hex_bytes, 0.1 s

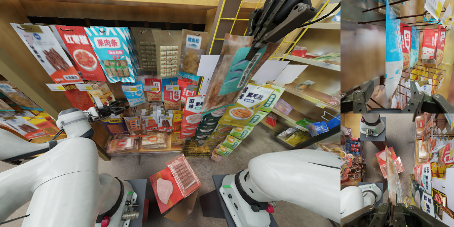R 209 55 287, -17 99 -2, -10 0 100, 4. L -311 452 553, 77 6 63, 63 -3 -77, 71. Camera 1217, 2 70 72, 100 -3 0

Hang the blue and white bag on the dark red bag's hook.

800800800800800800FF88087F58A97EB7FD800354
